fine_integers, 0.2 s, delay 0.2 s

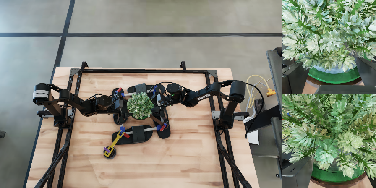R 79 -27 96, -15 92 -36, 99 15 -1, 59. L 65 67 95, 13 -92 -36, -99 -15 2, 59. Camera -294 14 1054, 43 0 -90, 1 -100 0
7948,-2684,9578,-13431,-15569,-9065,5868,6491,6703,9515,16150,-13641,10820,5949

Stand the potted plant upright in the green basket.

8163,-4933,9978,-13548,-15697,-9034,5812,6108,8996,9865,16268,-13782,10768,5816
